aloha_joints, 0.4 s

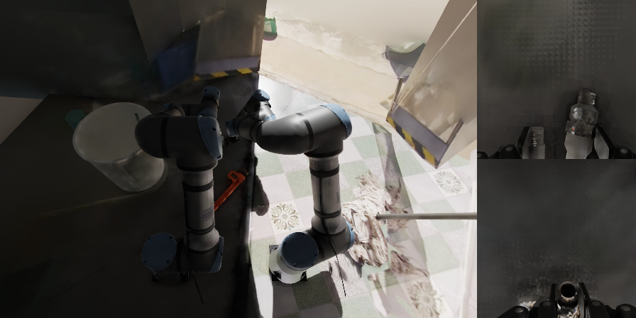R joints -68 -125 -96 -49 124 108, 588 21 35, -21 52 -83, -98 -10 18, 22. L joints -90 -122 -95 -65 103 -96, 583 159 23, -19 24 -95, 98 10 -17, 65. Camera -194 -13 1056, 55 -2 -83, -1 -100 2
[-1.569, -2.121, -1.657, -1.137, 1.805, -1.677, 0.75, -1.190, -2.187, -1.677, -0.849, 2.170, 1.891, 0.26]

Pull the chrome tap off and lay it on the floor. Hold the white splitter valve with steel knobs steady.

[-1.569, -2.121, -1.657, -1.137, 1.805, -1.678, 0.29, -1.245, -2.173, -1.678, -0.899, 2.167, 1.828, 0.00]
